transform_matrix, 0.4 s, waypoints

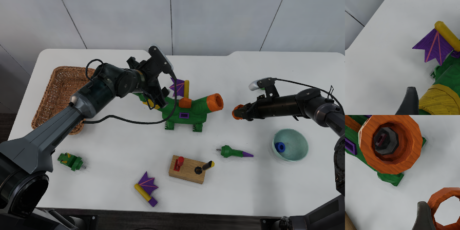R 368 -216 136, 29 59 -76, 49 -77 -41, 46. L 399 59 261, 51 -35 -79, -77 -59 -24, 70. Camera -3 -1 855, 44 3 -90, 1 -100 -3
right matrix: 0.824 0.489 0.286 0.368 0.253 -0.769 0.587 -0.216 0.507 -0.411 -0.758 0.136; gripper: 0.046
left matrix: 0.382 -0.771 0.509 0.399 -0.730 -0.590 -0.346 0.059 0.567 -0.239 -0.788 0.261; gripper: 0.070

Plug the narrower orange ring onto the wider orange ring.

right matrix: 0.807 0.459 0.370 0.394 -0.038 -0.586 0.809 -0.185 0.589 -0.668 -0.456 0.191; gripper: 0.000
left matrix: 0.382 -0.771 0.509 0.399 -0.729 -0.590 -0.347 0.059 0.568 -0.238 -0.788 0.261
